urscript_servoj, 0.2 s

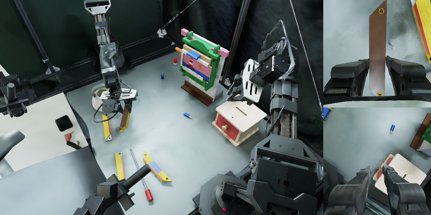R joints -51 -26 16 21 91 93, 136 -247 290, -14 34 -93, 79 61 11, 16. L joints -20 14 13 9 55 16, -116 60 72, 7 -17 -98, -75 64 -17, 25. Camera -311 -529 794, 35 55 -76, 84 -55 -1
servoj([-0.8962, -0.4528, 0.2877, 0.3655, 1.5942, 1.6169]) # right
rq_move(191) # right
servoj([-0.3425, 0.2527, 0.2219, 0.1540, 0.9617, 0.2734]) # left
rq_move(150) # left

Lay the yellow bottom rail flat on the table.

servoj([-0.8696, -0.4082, 0.3136, 0.4615, 1.6079, 1.6351]) # right
rq_move(187) # right
servoj([-0.3718, 0.2760, 0.1817, 0.2738, 1.0378, 0.2479]) # left
rq_move(255) # left
